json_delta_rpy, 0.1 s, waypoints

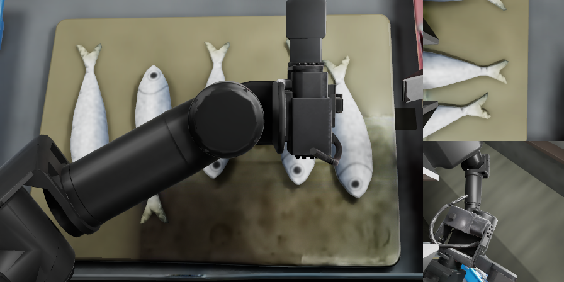R 382 -172 1034, -31 93 20, 64 36 -68, 73. L 452 -45 859, 40 -2 -92, -1 -100 1, 68. Camera 153 -2 1624, 30 11 -95, 3 -99 -10

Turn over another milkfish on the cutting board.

{"right": {"position": {"x": -0.1, "y": 0.0, "z": 0.1}, "rotation": {"roll": -0.4, "pitch": 0.0, "yaw": 0.1}}, "left": {"position": {"x": -3.9, "y": 18.6, "z": 8.1}, "rotation": {"roll": 0.7, "pitch": -0.2, "yaw": 0.0}, "grip": 0.69}}
